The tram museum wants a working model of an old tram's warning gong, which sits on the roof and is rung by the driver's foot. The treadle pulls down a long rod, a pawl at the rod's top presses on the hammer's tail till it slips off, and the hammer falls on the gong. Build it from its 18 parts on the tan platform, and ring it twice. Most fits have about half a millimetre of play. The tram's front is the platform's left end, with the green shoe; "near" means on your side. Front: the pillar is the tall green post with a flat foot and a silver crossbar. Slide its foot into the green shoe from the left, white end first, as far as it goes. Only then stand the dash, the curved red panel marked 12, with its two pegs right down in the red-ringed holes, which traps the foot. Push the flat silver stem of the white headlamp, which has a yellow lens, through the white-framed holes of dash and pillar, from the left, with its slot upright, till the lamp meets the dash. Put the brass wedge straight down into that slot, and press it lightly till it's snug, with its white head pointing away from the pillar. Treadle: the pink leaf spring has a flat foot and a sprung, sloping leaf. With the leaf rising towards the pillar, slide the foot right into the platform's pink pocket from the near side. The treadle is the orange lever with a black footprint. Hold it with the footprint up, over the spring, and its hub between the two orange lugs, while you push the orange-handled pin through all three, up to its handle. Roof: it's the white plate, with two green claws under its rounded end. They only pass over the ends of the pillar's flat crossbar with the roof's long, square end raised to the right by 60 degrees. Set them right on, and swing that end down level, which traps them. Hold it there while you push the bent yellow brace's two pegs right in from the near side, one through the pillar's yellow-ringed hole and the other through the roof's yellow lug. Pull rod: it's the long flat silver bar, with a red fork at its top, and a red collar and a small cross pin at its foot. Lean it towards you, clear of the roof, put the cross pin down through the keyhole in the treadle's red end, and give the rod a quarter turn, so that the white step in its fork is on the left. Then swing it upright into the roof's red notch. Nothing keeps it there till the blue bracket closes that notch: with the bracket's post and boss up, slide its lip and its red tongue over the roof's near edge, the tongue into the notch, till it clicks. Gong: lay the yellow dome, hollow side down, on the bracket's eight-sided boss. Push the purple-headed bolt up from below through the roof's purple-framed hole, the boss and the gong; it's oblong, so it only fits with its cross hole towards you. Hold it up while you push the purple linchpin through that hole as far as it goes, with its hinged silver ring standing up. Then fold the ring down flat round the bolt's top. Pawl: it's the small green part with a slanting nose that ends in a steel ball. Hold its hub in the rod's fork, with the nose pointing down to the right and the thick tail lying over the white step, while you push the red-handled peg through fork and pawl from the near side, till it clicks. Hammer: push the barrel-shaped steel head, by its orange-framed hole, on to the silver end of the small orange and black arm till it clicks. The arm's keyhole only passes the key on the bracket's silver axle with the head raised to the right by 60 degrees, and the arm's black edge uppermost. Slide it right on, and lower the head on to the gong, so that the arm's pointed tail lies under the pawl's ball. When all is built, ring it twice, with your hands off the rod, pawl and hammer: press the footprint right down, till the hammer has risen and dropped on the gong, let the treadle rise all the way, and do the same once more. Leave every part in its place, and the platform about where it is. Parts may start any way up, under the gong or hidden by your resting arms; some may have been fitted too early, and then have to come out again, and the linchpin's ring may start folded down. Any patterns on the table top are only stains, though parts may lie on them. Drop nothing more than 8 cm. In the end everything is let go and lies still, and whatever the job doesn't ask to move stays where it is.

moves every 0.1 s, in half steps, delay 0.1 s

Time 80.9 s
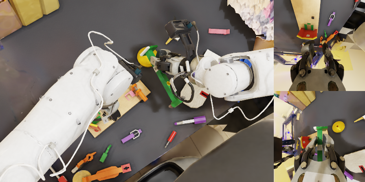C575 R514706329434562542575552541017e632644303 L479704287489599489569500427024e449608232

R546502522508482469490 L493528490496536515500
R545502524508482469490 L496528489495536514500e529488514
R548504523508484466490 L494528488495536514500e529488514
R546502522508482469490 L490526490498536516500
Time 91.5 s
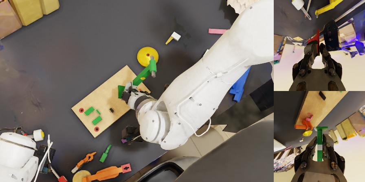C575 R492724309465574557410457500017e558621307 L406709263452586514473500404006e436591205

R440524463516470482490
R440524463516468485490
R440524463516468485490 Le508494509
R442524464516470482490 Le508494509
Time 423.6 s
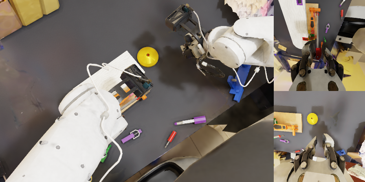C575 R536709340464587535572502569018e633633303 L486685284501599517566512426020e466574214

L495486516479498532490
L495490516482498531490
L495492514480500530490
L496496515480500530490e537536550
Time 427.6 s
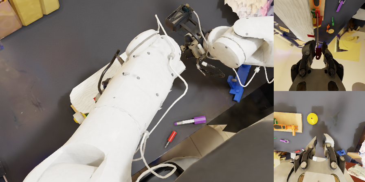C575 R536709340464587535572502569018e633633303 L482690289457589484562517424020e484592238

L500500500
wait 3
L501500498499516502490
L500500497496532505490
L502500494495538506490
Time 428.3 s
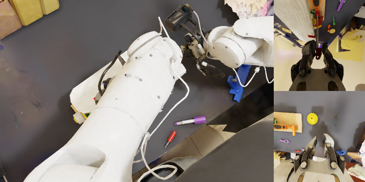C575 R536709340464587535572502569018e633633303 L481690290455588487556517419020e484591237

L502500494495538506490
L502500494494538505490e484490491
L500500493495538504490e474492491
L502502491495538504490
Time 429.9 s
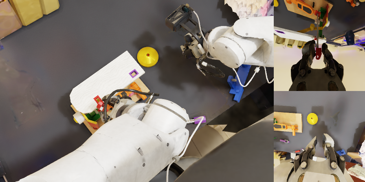C575 R536709340464587535572502569018e633633303 L480690288453581535445504417020e466585228

L499502494495536504490e478490479
L499500494495536504490e487484478
L495498494495538506490
L495500494498520503490
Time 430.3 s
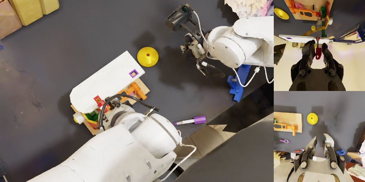C575 R536709340464587535572502569018e633633303 L480690288462581545423499436020e462584224

L496502495e501494496
Le510494500
hold
hold
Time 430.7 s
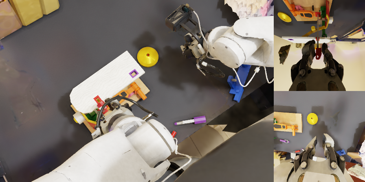C575 R536709340464587535572502569018e633633303 L480690287463581545422499437020e460583223

hold
L496498505497500498490
L496494509495502496490
L494494508e520480490
L496494509496500495490e532474491
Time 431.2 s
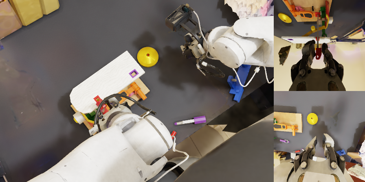C575 R536709340464587535572502569018e633633303 L479690288465583543422500437020e460583222

L490492513495500496490
L492494511
L492496511497500498490e521486496
L492498511494500495490e526482495
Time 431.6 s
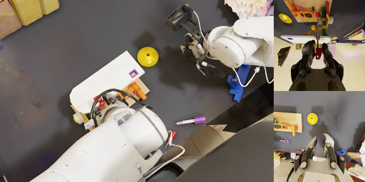C575 R536709340464587535572502569018e633633303 L478690289467585540422499437020e463580221

L492494511
L492494511498500499490
L493496512495500496490e517490498
L493496510e525486496
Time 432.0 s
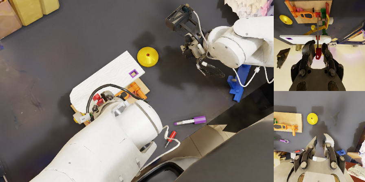C575 R536709340464587535572502569018e633633303 L477689290469588537422499437020e466578220

L492494511498500499490
L490496513495502496490
L492496511
L492496511498498496490e520492500
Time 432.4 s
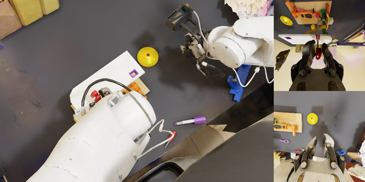C575 R536709340464587535572502569018e633633303 L476689292472590534422499438020e469577220

L492496511495500496490e526490502
L492494511
L492496511498500499490
L492496511495500496490
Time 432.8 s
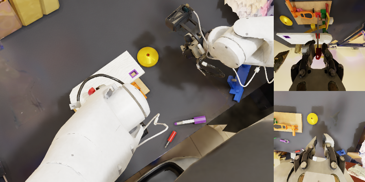C575 R536709340464587535572502569018e633633303 L475689294474591531422499438020e471576220

L493498510e513498502
L495496506e514496501
L498496506
L498496506
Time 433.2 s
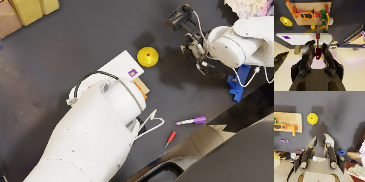C575 R536709340464587535572502569018e633633303 L474689294475592529422499437020e472576221

L498496506
L498496506
L500500500
hold
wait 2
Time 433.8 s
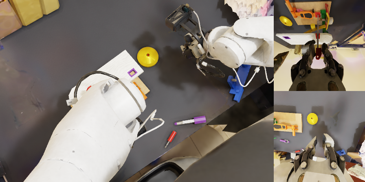C575 R536709340464587535572502569018e633633303 L474689294475592530422499438020e472576221

hold
L499500502498500496490
L498498503
L495498504498498496490
L494498505499500494490
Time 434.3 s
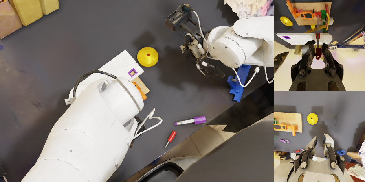C575 R536709340464587535572502569018e633633303 L474689294477593528422499437020e472576221

L495498504500500497514
L498498503500500497512e507498500
L498500503500500500510e510498500
L497502498
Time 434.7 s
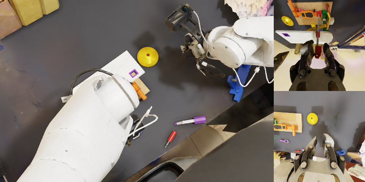C575 R536709340464587535572502569018e633633303 L473688295478593529422501438030e471576221

L500502497
hold
hold
L506480492
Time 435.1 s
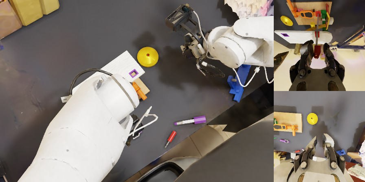C575 R536709340464587535572502569018e633633303 L473689295478593528422501437030e472575220

L511458486
L514446485
L514446485
L509468492e520480477
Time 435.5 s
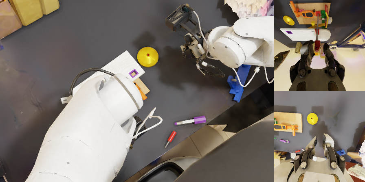C575 R536709340464587535572502569018e633633303 L475680292478593528422500437030e473572216

L504488498e517490490
L497500498
hold
hold
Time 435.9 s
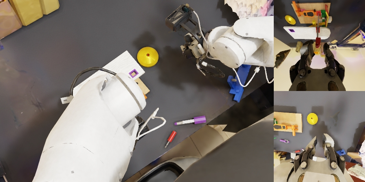C575 R536709340464587535572502569018e633632303 L476678292478593529422501438030e475570213

hold
R526516502491494486525 L491494508502486491500
R553530502482490474525 L486488519506474482500
R564532511480490470516 L478482529508468479500
R563532509480490470500 L477484528507468480500
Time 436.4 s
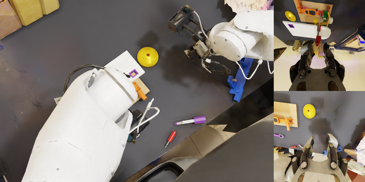C575 R544713339474593525569500573041e632632303 L474677294482594528430508429030e473571213

R564534508481490468500 L476488525507468480500e496502502
R564534508481490468500 L476490522507468480500e499502502
R564534508480488470500 L476492519508468483500
R565536506480488470500 L477494518508468483500
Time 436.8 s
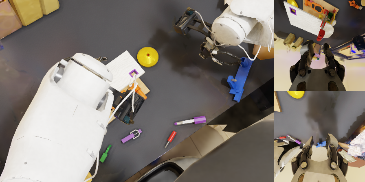C575 R558721340496600508561496579043e627630306 L470674299490595530454522414030e470572214

R566538505478490469500 L477500510506468482500
R566536505478490469500 L477500508506468482500
R566536505480490467500 L478504503506468482500
R566536505480490467500e441492526 L479508502506468482500e495500496
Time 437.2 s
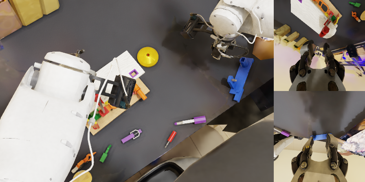C575 R572728341518598493553496585043e619629310 L467674300496595532478530407030e467572213

R566538505480488467500e434494525 L478512496505466484500e497500498
R570534507480488467500 L476514492504466485500
R569534504480490467500 L478516489504468485500
R568536503480490467500 L478520486504466485500
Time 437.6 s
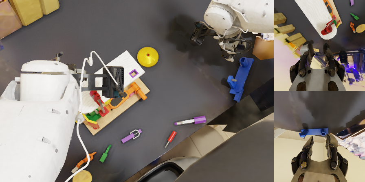C575 R586735341540589481545499589043e608630314 L463677299500594535505535406030e465573212

R539524502487494480500e443506512 L479524482504466485500
R513510500496498492500e461486506 L480526480502466484500
R504496508 L481528478502466484500
R501498506 L480526480504466485500
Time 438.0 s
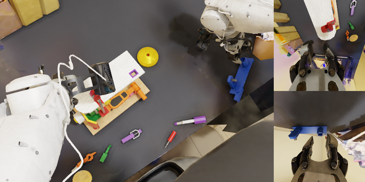C575 R591738341549584477543500590043e600631316 L459682296502593538532535412030e462573211

L480528477502466484500
Re480482500 L480528477502466484500
Re474478501 L480528477502466484500
R504494505 L481526478502466484500
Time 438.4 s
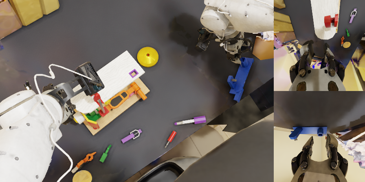C575 R591738341549584477542500591043e598630316 L456687293503591541557532424030e458575209

L480526477502466484500
L477526478502466484500
Re477482500 L474528478504466485500
Re474480501 L471528478502466487500
